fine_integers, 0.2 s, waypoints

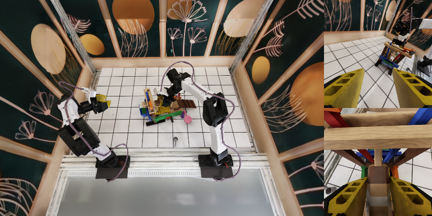R 331 22 150, -18 67 -72, 97 25 -2, 40. L 291 320 245, 56 -79 -27, -73 -62 29, 54. Camera -182 3 951, 51 1 -86, -1 -100 -1
33146,2173,14996,-15143,-19376,-5941,3994,29103,31995,24456,19480,-6483,12632,5422

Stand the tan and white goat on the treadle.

33361,2201,15018,-15127,-19448,-6109,0,29105,31990,24443,19480,-6481,12631,5406
